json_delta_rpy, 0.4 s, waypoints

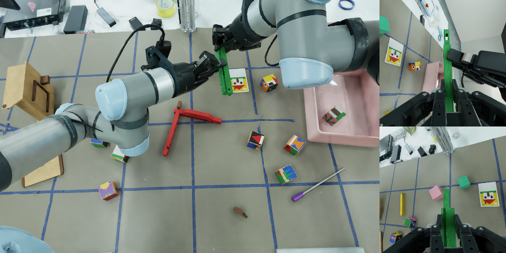R 634 -99 302, 38 36 -85, 4 -93 -38, 26. L 580 -88 296, 53 -78 -34, 4 -37 93, 14. Camera 177 -20 801, 41 3 -91, -2 -100 -4

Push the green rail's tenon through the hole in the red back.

{"right": {"position": {"x": -14.7, "y": -14.7, "z": 33.3}, "rotation": {"roll": 0.0, "pitch": 0.1, "yaw": 0.0}, "grip": 0.44}, "left": {"position": {"x": -0.1, "y": 0.1, "z": 0.0}, "grip": 0.00}}
